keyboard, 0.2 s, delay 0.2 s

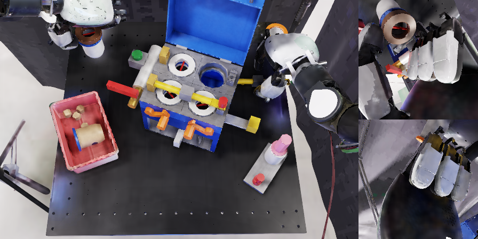R 188 694 403, -61 79 10, -6 8 -100, 41, tips 32 103 73, 33 36 79, 25 75 6, 39 75 -6, 52 74 -22. L -164 570 430, 2 100 -3, 83 0 55, 48, tips 22 -104 71, 21 -31 74, 23 -72 9, 39 -70 -3, 56 -67 -12. Camera 721, 1 92 40, 100 -1 0

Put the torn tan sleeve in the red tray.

R> f1 x3 L> d10 r13 s4 e1 x48
